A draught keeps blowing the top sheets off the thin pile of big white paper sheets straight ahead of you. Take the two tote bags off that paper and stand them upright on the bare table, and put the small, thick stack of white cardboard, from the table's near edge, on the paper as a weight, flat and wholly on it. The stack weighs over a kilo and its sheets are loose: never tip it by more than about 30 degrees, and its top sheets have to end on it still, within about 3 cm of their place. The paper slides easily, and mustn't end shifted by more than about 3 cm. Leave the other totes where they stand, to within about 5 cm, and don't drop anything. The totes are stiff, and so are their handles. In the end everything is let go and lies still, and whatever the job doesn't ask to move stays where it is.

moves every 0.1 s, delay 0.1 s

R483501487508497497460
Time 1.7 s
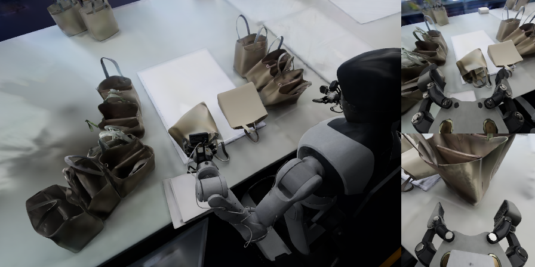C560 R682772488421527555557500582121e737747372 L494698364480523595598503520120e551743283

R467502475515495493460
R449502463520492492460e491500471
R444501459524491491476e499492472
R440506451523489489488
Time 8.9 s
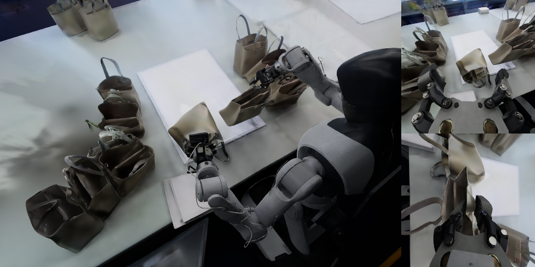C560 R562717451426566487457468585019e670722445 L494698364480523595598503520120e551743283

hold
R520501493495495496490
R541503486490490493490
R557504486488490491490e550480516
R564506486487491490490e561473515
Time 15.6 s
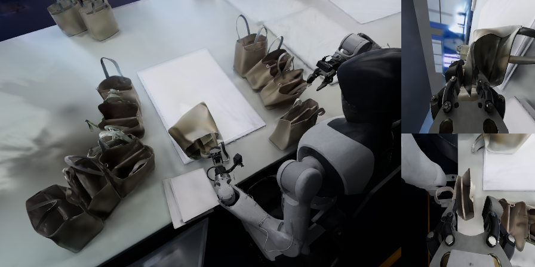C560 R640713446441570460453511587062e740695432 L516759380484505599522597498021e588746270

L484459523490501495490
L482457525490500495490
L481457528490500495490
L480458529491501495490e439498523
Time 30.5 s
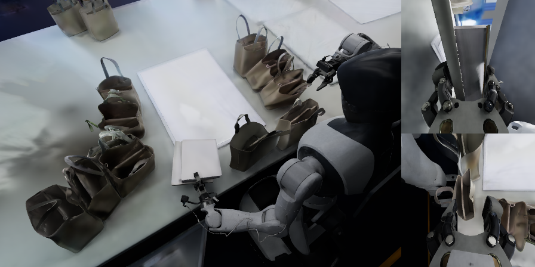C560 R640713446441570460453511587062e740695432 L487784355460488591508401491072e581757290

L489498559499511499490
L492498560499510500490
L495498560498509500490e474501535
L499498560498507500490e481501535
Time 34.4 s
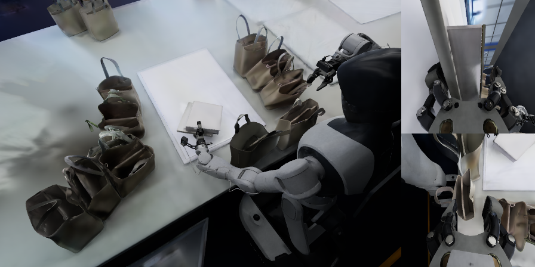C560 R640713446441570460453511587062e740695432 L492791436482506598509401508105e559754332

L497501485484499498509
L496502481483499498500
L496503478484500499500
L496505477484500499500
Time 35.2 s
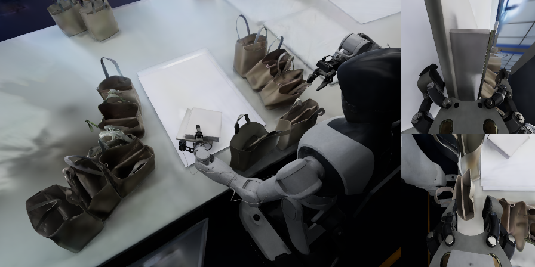C560 R640713446441570460453511587062e740695432 L490793423484542589504410543121e562757319

L493485474
L495478476
L496473481
L496476484e504501492
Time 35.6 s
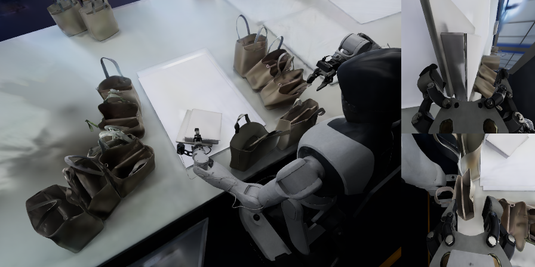C560 R640713446441570460453511587062e740695432 L489786414484542589505410543121e562758313

L499491489e504501497
L499500494
L501507496
L500506497
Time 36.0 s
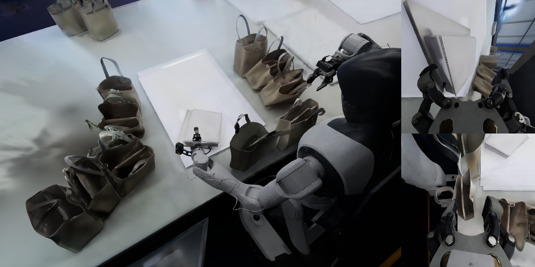C560 R640713446441570460453511587062e740695432 L488780411483541590506410543121e563758312

L500506497
L500504497
L500503498
hold
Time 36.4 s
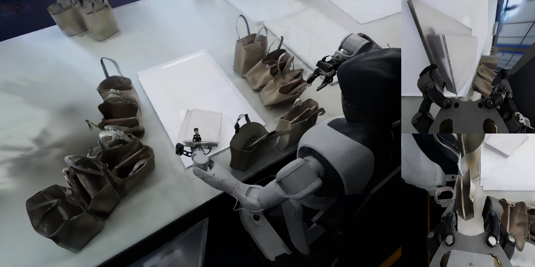C560 R640713446441570460453511587062e740695432 L488781411483543589505410544121e563758312

hold
hold
L506509502500506496500
L512518505500512492500
L511519510500512493500
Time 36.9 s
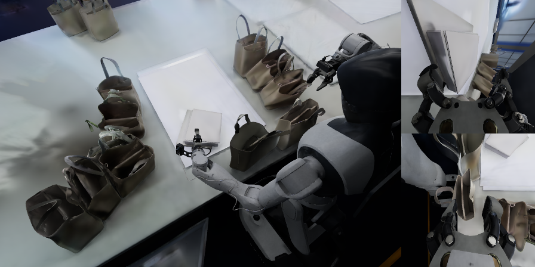C560 R640713446441570460453511587062e740695432 L490784411490543590503410544121e561757312

L509516514500510495500
L506509514500506497500
L501503513
L500500512
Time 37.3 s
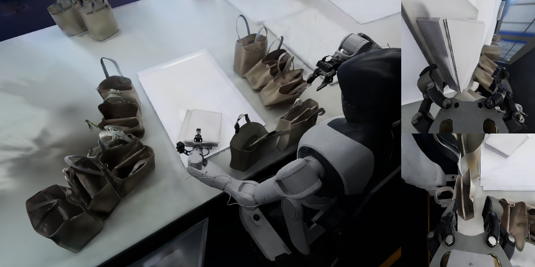C560 R640713446441570460453511587062e740695432 L493790416503544590502410544121e556755317

L501499512
L502499515
L503499519
L504499521
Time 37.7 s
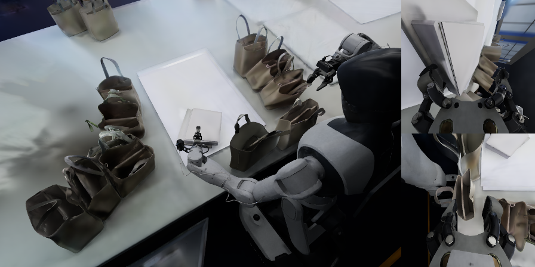C560 R640713446441570460453511587062e740695432 L493790420503544590503410544121e554754320

L505500521
L505499521
L505499521
L504499519
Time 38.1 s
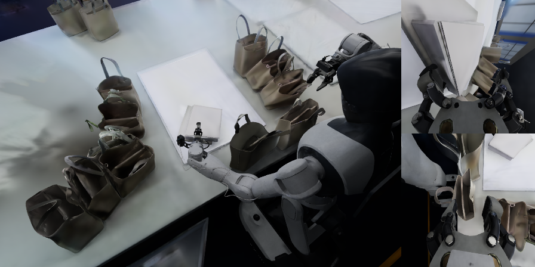C560 R640713446441570460453511587062e740695432 L493790427503544590502410544121e553753325

L504499518
L504499511
L504499506
L503499503
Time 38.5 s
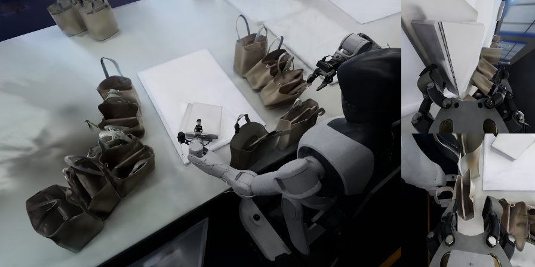C560 R640713446441570460453511587062e740695432 L494790432503544590502410544121e553752328

L503499503
L503499503
L502500502
L502499502
L502500501
L502500501
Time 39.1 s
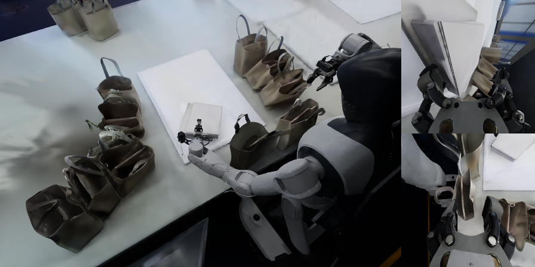C560 R640713446441570460453511587062e740695432 L494790432503544590503410544121e553752327

L500494483
L498489465
L492478458
L491468461
L493468471
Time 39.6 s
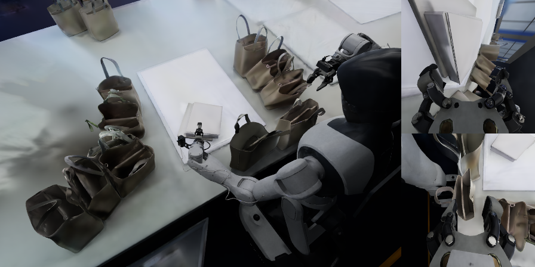C560 R640713446441570460453511587062e740695432 L495783422505543590502410543121e555754320

L493475476
L495487486
L495496493
L497501496
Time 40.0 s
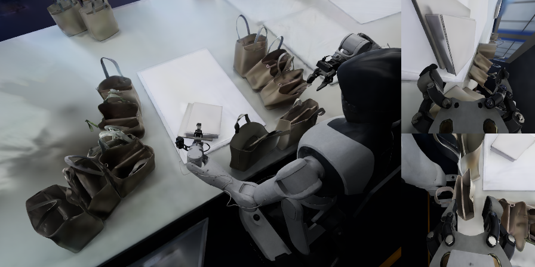C560 R640713446441570460453511587062e740695432 L494774415504543590503410543121e555754314

L496500496
L496500497
L496500497
L497500497
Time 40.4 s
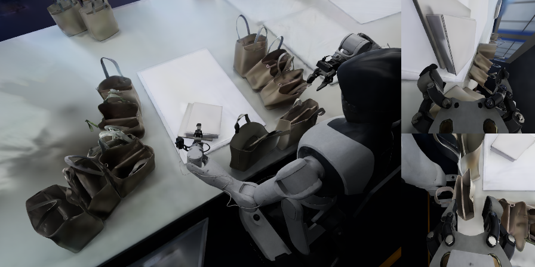C560 R640713446441570460453511587062e740695432 L494774415504543590503410543121e555754314

L498500498
hold
hold
hold
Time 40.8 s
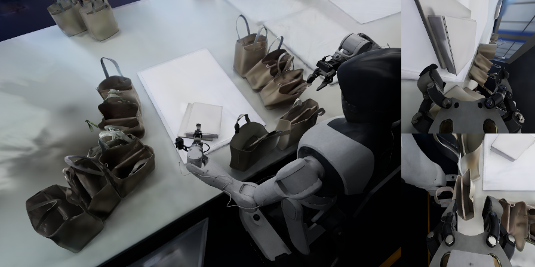C560 R640713446441570460453511587062e740695432 L493774414504543590503410543121e555754314

hold
hold
hold
hold
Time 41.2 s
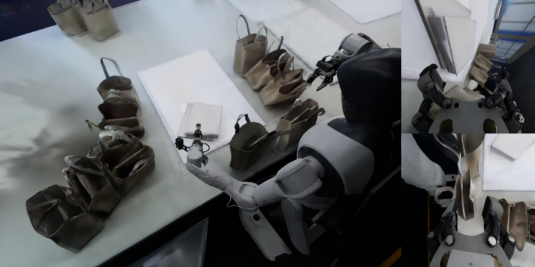C560 R640713446441570460453511587062e740695432 L493774414504543590503410543121e555754314

hold
hold
hold
hold
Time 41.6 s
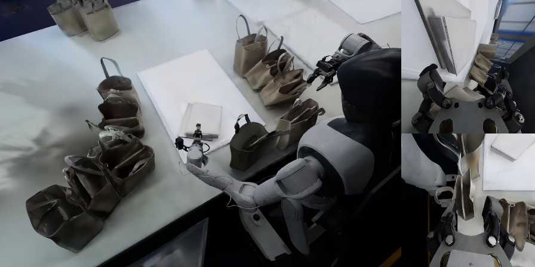C560 R640713446441570460453511587062e740695432 L493774414504543590503410543121e555754314

hold
hold
hold
hold
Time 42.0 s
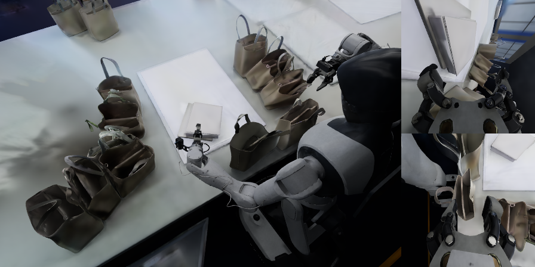C560 R640713446441570460453511587062e740695432 L493774414503543590503410543121e555754314

done
